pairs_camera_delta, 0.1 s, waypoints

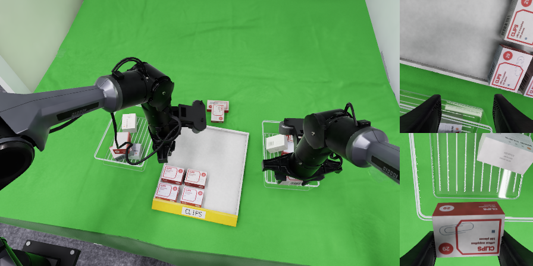R 216 107 637, 0 52 85, 100 3 -2, 51. L -79 24 671, 3 50 87, 5 87 -50, 44. Camera 689, 0 -52 -85

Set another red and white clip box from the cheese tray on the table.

R: position x=-10 y=+28 z=-15 rotation rx=+0.7 ry=+0.8 rz=+1.4 grip=-11 | L: position x=-50 y=-19 z=+5 rotation rx=-0.5 ry=-2.0 rz=-3.1 grip=-1
